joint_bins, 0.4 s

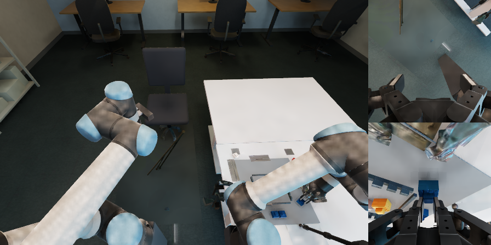R joints -250 -48 100 -104 -102 -14, 230 -647 55, -39 51 -76, -79 -61 0, 15. L joints -204 -118 116 -88 -91 18, 321 250 444, -1 -1 -100, -66 -75 2, 85. Camera -82 32 1067, 64 2 -76, 4 -100 0

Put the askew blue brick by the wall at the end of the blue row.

134 109 141 129 113 108 1 128 128 128 128 128 128 255
